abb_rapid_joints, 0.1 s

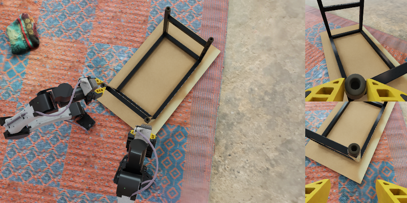R joints 29 51 88 -83 0 0, 159 -128 341, 60 35 -72, 51 -86 0, 55. L joints -23 26 52 -48 -2 -1, 187 150 301, 87 -32 -38, -34 -94 0, 23. Camera 147 -187 1366, 13 12 -98, 69 -73 0
T_ROB_R: MoveAbsJ [29.5,51.2,87.5,-82.6,-0.3,-0.4], vmax, fine, tool0;
T_ROB_R: g_MoveTo 54.8;
T_ROB_L: MoveAbsJ [-22.8,26.0,51.9,-48.5,-1.9,-1.2], vmax, fine, tool0;
T_ROB_L: g_MoveTo 23.2;

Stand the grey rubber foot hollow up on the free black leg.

T_ROB_R: g_MoveTo 56.2;
T_ROB_L: MoveAbsJ [-22.8,26.0,51.9,-48.4,-1.8,-1.0], vmax, fine, tool0;
T_ROB_L: g_MoveTo 15.9;
